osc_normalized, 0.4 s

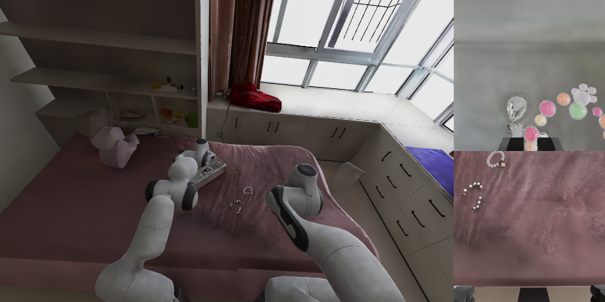R 337 -280 356, 4 2 -100, -1 -100 -2, 78. L 747 164 71, -4 0 -100, 69 -73 -2, 9. Camera -111 -7 1148, 71 1 -71, 4 -100 3

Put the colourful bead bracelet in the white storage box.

[0.000, 0.000, 0.000, 0.000, 0.000, 0.000, -0.99, -0.001, 0.004, -0.073, -0.007, 0.002, -0.002, 0.83]
